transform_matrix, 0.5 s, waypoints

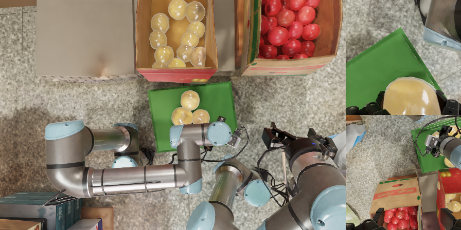R 261 -226 514, 46 -1 -89, 0 100 -1, 88. L 222 -67 67, 0 0 -100, -96 28 0, 77. Camera 212 4 1205, 5 10 -99, 16 -98 -9
right matrix: -0.890 -0.002 0.457 0.261 -0.007 1.000 -0.009 -0.226 -0.457 -0.011 -0.890 0.514; gripper: 0.088
left matrix: -0.277 -0.961 -0.002 0.222 -0.961 0.277 0.000 -0.067 0.001 0.002 -1.000 0.067; gripper: 0.077

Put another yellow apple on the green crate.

left matrix: -0.277 -0.961 -0.003 0.223 -0.961 0.277 0.002 -0.063 -0.001 0.003 -1.000 0.061; gripper: 0.088
